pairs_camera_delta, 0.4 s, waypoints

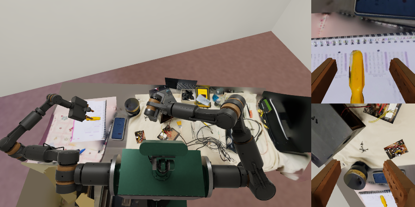R 9 48 1064, 2 27 96, -34 91 -24, 40. L -433 75 1253, 57 38 73, 5 87 -50, 47. Camera 1237, 2 -50 -87

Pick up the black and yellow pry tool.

R: position x=+58 y=-27 z=+35 rotation rx=-3.6 ry=-8.3 rz=-26.3 grip=-1 | L: position x=+0 y=+2 z=+2 rotation rx=+0.0 ry=-0.3 rz=+0.0 grip=-1
